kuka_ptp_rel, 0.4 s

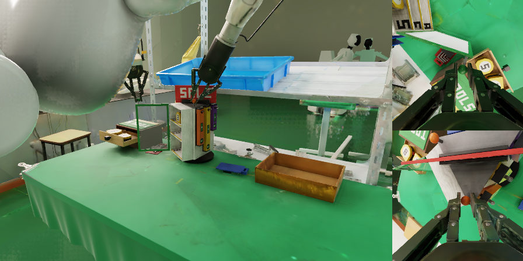R joints 141 -56 -108 79 -49 -64 104, 400 -32 254, 4 52 -86, 38 -80 -46, 16. L joints -154 54 120 -77 56 83 6, 372 219 240, 0 -15 -99, -79 61 -9, 16. Camera -435 -534 422, 82 49 -28, 51 -86 0

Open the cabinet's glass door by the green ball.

R: PTP_REL {A1 0.00, A2 0.00, A3 -0.01, A4 0.00, A5 -0.07, A6 -0.09, A7 0.00}
R: GRIP(14.9)
L: PTP_REL {A1 -0.19, A2 0.02, A3 0.00, A4 1.11, A5 -0.64, A6 0.66, A7 0.93}
L: GRIP(31.7)
